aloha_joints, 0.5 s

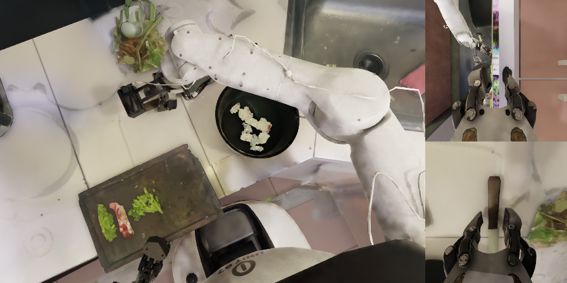R joints -1 -81 -6 -51 -21 -46 44, 529 38 16, 4 45 -89, 100 5 7, 44. L joints 140 -63 -88 -112 164 40 29, 191 161 6, 72 -69 0, 0 0 -100, 27. Camera 233 3 786, 18 -8 -98, -39 -92 0
[2.447, -1.103, -1.533, -1.952, 2.855, 0.704, 0.509, 0.22, -0.012, -1.410, -0.111, -0.897, -0.365, -0.810, 0.774, 0.36]

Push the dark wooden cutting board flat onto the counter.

[2.509, -1.086, -1.534, -1.942, 2.858, 0.779, 0.542, 0.23, 0.086, -1.184, -0.088, -1.284, -0.349, -0.665, 0.851, 0.50]
